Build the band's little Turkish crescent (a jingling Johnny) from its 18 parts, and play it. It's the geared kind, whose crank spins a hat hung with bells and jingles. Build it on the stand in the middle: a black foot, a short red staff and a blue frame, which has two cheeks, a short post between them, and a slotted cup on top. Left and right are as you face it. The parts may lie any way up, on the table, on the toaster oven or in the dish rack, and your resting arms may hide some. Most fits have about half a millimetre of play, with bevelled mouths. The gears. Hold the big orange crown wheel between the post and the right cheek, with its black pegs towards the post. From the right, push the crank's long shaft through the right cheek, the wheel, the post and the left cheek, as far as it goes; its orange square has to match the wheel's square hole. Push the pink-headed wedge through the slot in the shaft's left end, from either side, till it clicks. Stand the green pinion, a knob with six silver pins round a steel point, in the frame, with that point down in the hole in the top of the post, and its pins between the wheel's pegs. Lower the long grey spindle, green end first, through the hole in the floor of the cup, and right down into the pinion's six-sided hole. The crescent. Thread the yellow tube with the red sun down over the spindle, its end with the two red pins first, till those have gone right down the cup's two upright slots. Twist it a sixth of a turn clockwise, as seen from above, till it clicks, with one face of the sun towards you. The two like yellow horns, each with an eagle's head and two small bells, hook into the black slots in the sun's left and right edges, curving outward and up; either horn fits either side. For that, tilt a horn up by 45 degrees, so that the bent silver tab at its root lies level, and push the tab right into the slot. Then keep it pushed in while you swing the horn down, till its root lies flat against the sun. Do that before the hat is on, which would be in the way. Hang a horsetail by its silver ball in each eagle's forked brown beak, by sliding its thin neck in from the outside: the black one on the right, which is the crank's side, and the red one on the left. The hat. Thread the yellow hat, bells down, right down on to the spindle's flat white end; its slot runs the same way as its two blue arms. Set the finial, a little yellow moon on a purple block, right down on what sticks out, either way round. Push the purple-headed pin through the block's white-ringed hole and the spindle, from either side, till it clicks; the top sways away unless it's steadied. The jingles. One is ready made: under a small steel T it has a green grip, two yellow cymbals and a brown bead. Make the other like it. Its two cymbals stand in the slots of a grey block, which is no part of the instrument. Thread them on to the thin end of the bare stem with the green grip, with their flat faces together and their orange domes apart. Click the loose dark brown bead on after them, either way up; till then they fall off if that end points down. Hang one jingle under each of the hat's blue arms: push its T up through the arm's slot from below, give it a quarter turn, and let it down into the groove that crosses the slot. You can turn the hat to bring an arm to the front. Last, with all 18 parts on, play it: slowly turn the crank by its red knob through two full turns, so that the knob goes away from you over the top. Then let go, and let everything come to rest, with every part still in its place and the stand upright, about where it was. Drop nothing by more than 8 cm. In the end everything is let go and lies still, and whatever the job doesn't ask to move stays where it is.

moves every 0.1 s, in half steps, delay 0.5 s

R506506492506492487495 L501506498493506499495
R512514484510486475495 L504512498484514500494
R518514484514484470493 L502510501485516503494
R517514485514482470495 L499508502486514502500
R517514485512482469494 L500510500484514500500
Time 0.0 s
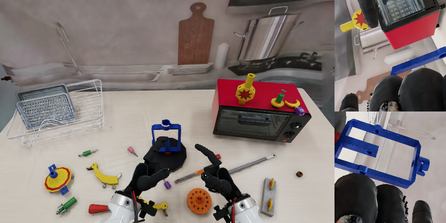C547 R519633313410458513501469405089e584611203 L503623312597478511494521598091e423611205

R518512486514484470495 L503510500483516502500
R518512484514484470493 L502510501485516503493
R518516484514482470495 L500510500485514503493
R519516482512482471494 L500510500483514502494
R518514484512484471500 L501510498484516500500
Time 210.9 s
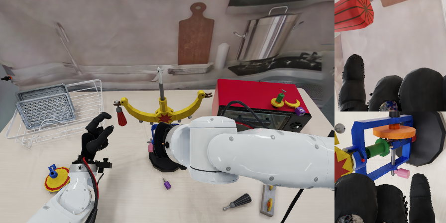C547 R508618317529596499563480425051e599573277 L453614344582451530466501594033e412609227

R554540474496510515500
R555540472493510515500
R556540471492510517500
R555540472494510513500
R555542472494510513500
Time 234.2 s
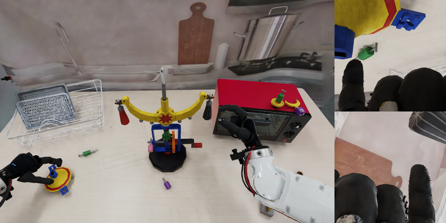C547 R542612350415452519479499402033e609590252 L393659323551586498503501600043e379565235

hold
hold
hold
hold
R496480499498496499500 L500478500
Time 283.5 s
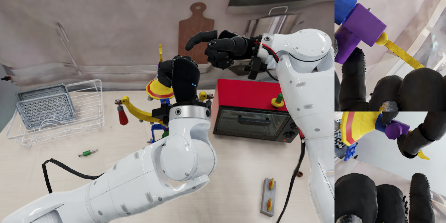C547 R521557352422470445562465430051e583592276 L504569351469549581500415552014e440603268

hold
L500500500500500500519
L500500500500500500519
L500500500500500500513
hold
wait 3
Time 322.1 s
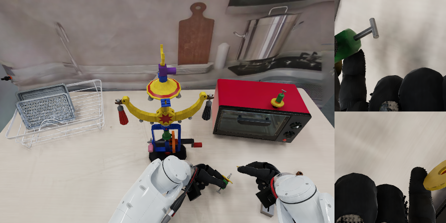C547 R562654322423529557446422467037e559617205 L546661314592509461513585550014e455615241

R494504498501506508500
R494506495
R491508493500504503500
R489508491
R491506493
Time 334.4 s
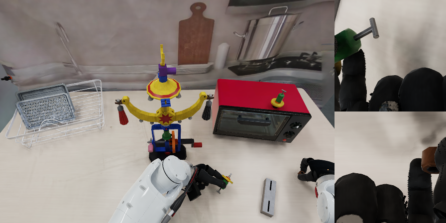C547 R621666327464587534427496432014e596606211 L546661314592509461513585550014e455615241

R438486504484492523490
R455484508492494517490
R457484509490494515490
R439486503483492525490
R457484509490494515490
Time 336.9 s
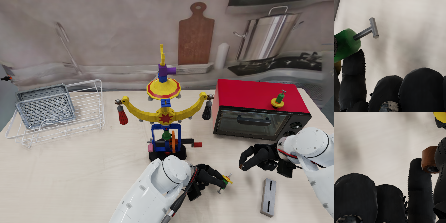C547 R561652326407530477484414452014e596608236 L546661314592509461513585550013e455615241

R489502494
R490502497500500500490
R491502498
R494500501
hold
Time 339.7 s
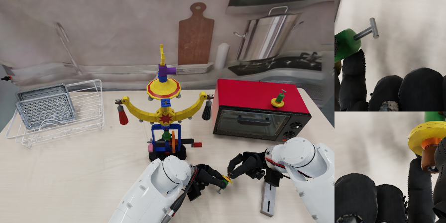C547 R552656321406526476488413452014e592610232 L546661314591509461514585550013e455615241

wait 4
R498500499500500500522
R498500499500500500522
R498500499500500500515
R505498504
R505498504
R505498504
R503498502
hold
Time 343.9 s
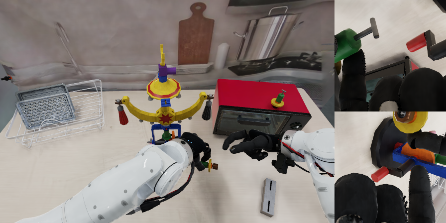C547 R546624325402500481513427433035e589613229 L528639321536590476530513595013e427607257

R487480500505500507500 L489488504515510510490
R494494501 L497498498506504502490
R497498500 L500504497
L498504499
L498504499
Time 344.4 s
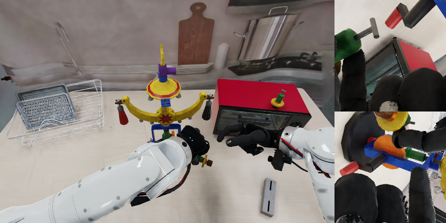C547 R541615326402492481519433428039e586614228 L524633323519598494543497590013e421602260

L498504499
L498504499
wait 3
R491486498503500505500 L492492504509506507490
R484470498507500511500 L485480506522514515490
R483464499509502512500 L484472508526518515490
R484464500510502510500 L487472507526518515490
R483464502508502509505 L485472506526518515490
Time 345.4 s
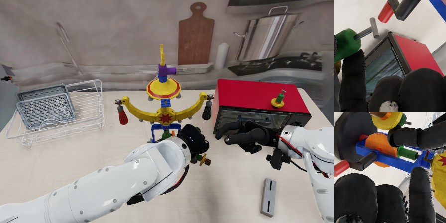C547 R540613326402491481521435427039e585614228 L523632324516599499546494589013e419600261

R483464502507502511505 L486470504526518515490
R482462501509502512500 L485472503526518518490
R483464502510502510500 L486472502526518518490
R483464502510502510500 L486472502525518517490
R482462504509502512500 L486470504526516515490
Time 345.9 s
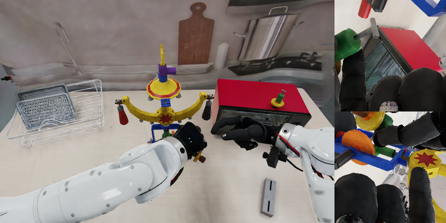C547 R535605325404483480526442423041e581616228 L518627325503598519560483579013e414596264

R480462502509502512500 L486470504528516517490
R480462502507500511500 L486472502525518517490
R479462504507500511500 L486472502525518517490
R481462505509502512500 L483472505526516518490
R479464504509502512505 L485472503525516520490
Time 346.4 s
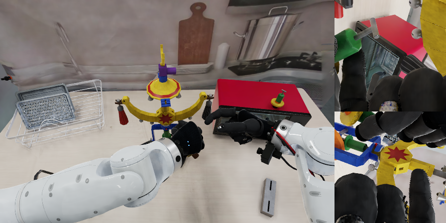C547 R530596326405475480531449419043e577617228 L515621327493592539573477565013e409590265

R479464504510500510505 L485472503524518519490
R479464504510500510500e490502510 L485470506525518517490
R478464505509500512500 L484472508526516518490
R476466504507500511500 L485472509525516517490
R478464505509500512500 L485474509524518519490
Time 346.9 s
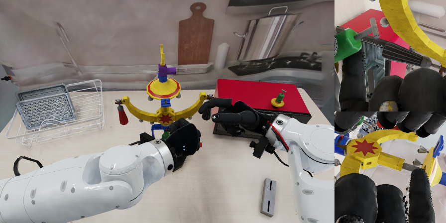C547 R525586327408466479535459416045e571619230 L510614328486576563586478546013e402583266

R481462505509502512500 L483472512525516520490
R481464505509502512500 L483472512525516520490
R478464505509500512500 L484472513525516517490
R478464505509500512500 L482472516525516517490
R478464505507500511505 L482472516526516518490
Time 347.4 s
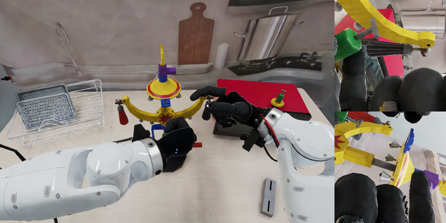C547 R519577328412459476539469413047e566619233 L506607330487557581595485526013e397576266

R478464505507500511505 L481470521526514518490
R488478503505500507500 L490482513514508511490
R496492502 L496492505
hold
hold
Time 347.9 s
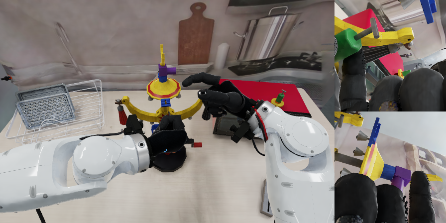C547 R514568329417452473541479411049e561620235 L502600333492535593600498509013e393569265

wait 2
L498484499504504495490
L497472498505510494490
L498478499504506495490
L500488503
L502496501
hold
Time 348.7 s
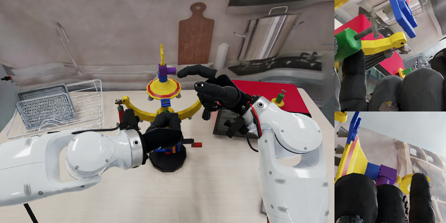C547 R512565329418450472541482411051e558620237 L500598335495528596600502505013e391566264

hold
L500496500498502499490
L500494500
L498492503498500499490
L499490502
L500490500
L500488500
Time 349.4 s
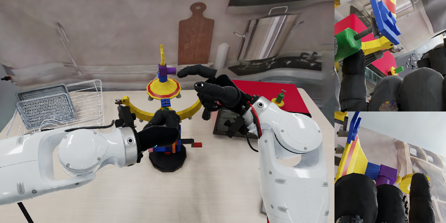C547 R512565330418450472541482411051e558620237 L500595334499527596600499502013e390565262

L500492500
hold
hold
hold
hold
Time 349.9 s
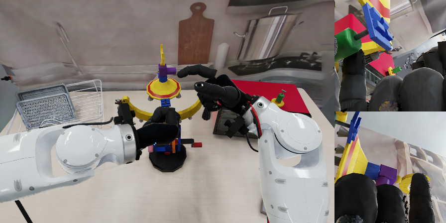C547 R512565330418450472541482411051e558620237 L500593335499528596600498501013e389564262

hold
L498496499499502502490
L498492499498502503490
L499486502498502503490
L499486502
L499490502
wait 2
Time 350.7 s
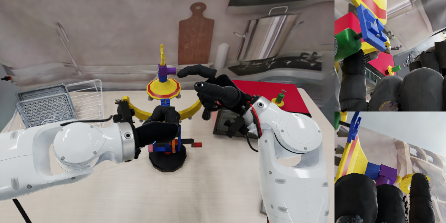C547 R512565330418450472541482411051e558620237 L500592334500529596600500500013e389563262

hold
hold
L484500500501494498490
L468500502502488497490
L462504506501486498490
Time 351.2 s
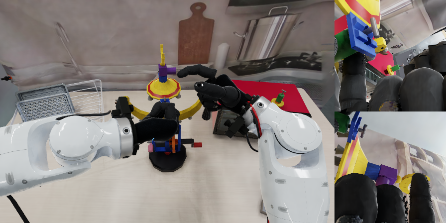C547 R512565330418450472541482411051e558620237 L499590335500530596600500500013e388562262

L465504508500486500490
L466502514500486500490
L468502518500488500490
L481504511500492500490
L484504513500492500490
L484504518500492500490
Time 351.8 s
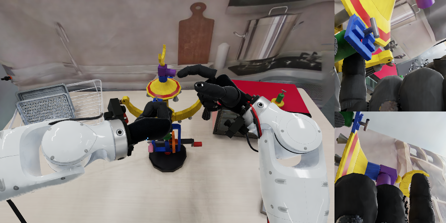C547 R512565330418450472541482411051e558620237 L493590336493528596600499508013e387562259

L482502519500492500490
L491504511
L495504509500496500490
L494504511500494500490
L492502514498494499490
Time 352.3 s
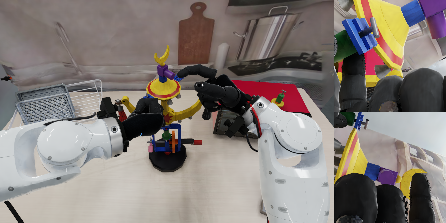C547 R512565330418450472541482411051e558620237 L487590340484528595599499517013e386562257

L494502513498494499490
L493502515500494500490
L495502509
L498504503
hold
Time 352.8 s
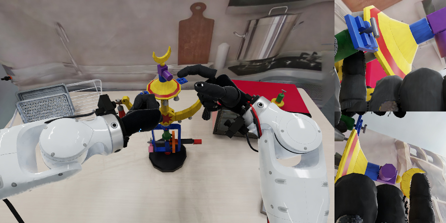C547 R512565330418450472541482411051e558620237 L485590343479528594598499522013e386562258

hold
hold
L502502501499498502490
L502502501
L503502500500496500490
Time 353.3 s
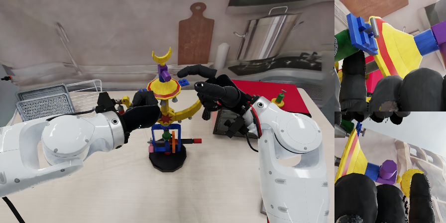C547 R512565330418450472541482411051e558620237 L484590344477528593597499524013e387562259

L502502501
L504508498
L501510498
L501508498
L501506498
hold
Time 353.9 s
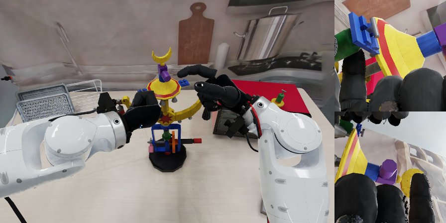C547 R512565330418450472541482411051e558620237 L484590345475528593596499527013e387563259

hold
hold
hold
hold
hold
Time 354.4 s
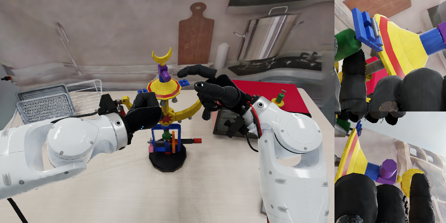C547 R512565330418450472541482411051e558620237 L484591345475528593596499527013e387563260

L500500500499500502516
L500500500499500502516
L500498500500500500511
hold
hold
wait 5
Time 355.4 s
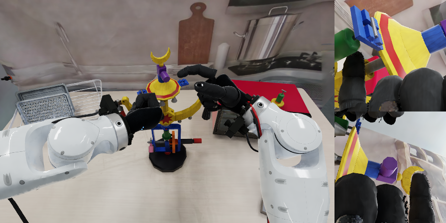C547 R512565330418450472541482411051e560619238 L484592344474529592596500527025e387563260

hold
R515510504507502488500 L507492475
R527518508513502474500 L514484450
R536520513515500468500 L526482441
R533518513518500468500 L532482444
R534520514518502468500 L537484463498504499500
R534520512516500470500 L539488480
R536520513516500470500 L533488493
R534520514519500469500 L535486494500502497500
R534520514519500469500 L530482498
R534520514516502470500 L524482499
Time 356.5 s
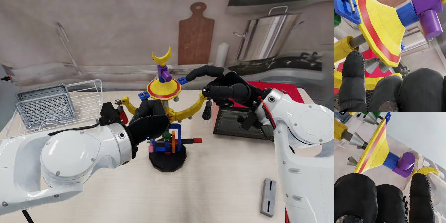C547 R519570332408477467537485408051e570617242 L490587333475529592597500526025e388564260

R537520514516502470496 L520480501
R536518513516500470500 L519480502
R537518514515500468500 L513478503
R534520514515500468500 L509478505
R533520513515498468500 L506476505502496501505
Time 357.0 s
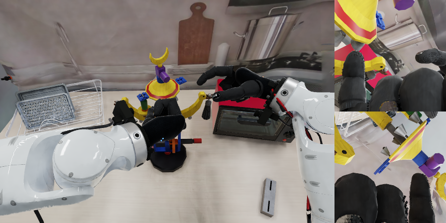C547 R527575335406505466534490406052e580613247 L498584331477530592597499525025e392566265

R534520512515498468500e538476507 L505476507503496500505
R536520513516498467500e538476504 L503478505
R534522514515498468500 L501482506500496500500
R533520513516498470500 L501482506
R534518512516498470500 L501482506
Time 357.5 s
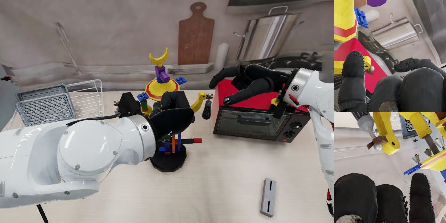C547 R536581338413539469532495405050e589608250 L501579332475530592597499526027e396566270

R534518512516498470500 L497486508502496501500
R536518513516498470500 L498488506
R536518513515498468496 L502490504
R536518513515498468500 L499492504
R534518512516498470500 L499494504502498501500
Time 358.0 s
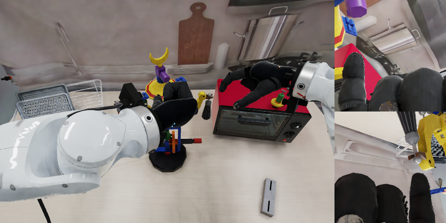C547 R546587342429566476532500405050e596603251 L502574333474530592596499528028e398566272

R534516512516498470500 L499494504
R534518512515498468500 L503494502500498500505
R534520512515496468500e524482489 L503494502501498498505
R534518512514496470500e530478485 L503494502
R538522510512498469500 L502494504502498501500
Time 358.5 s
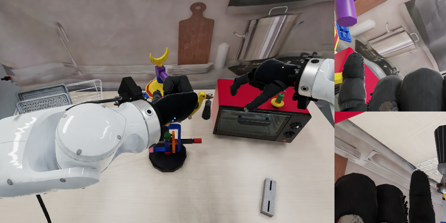C547 R555591346452587487534505406045e600599251 L501572333472529592596499530028e398565273

R535520510513498467500 L502494504
R534520509513496467500 L502492504
R533518510512496469500e538466481 L500492503501498498500
R534520512512496469500e546456478 L499490504
R538522510512496466495 L501492506502498501500
